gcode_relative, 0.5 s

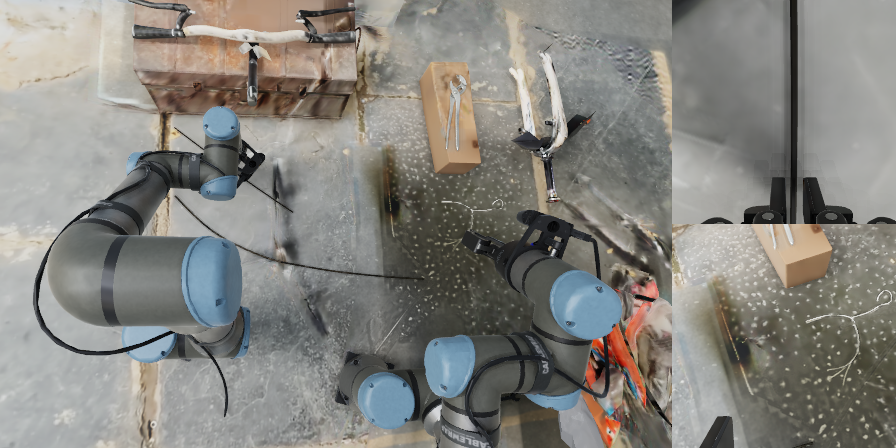R 372 -336 417, 46 -3 -89, -2 -100 2, 88. L 467 270 24, 0 0 -100, -95 31 0, 13. Camera 131 43 1131, 24 -9 -97, 28 -95 16

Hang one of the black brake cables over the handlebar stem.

T2 G91 G1 X0.1 Y-0.3 Z-4.0 A0.0 B0.0 C0.0 S12.8
